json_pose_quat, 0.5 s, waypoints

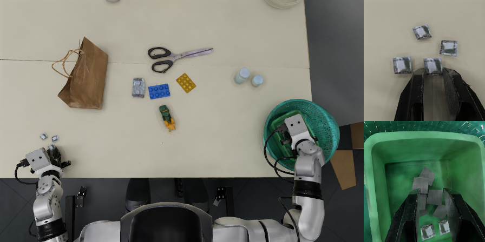R 267 -406 60, 52 -11 -85, 34 -88 32, 21. L 201 374 10, 70 30 -65, 41 -91 1, 17. Camera 163 4 855, 17 -6 -98, 0 -100 6
{"right": {"position": [0.267, -0.406, 0.060], "rotation": [0.116, 0.937, 0.214, 0.250], "gripper": 0.021}, "left": {"position": [0.201, 0.374, 0.010], "rotation": [0.083, -0.887, -0.190, -0.412], "gripper": 0.017}}

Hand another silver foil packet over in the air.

{"right": {"position": [0.267, -0.397, 0.110], "rotation": [0.079, 0.931, 0.210, 0.289], "gripper": 0.022}, "left": {"position": [0.210, 0.335, 0.059], "rotation": [0.057, -0.880, -0.139, -0.451], "gripper": 0.011}}
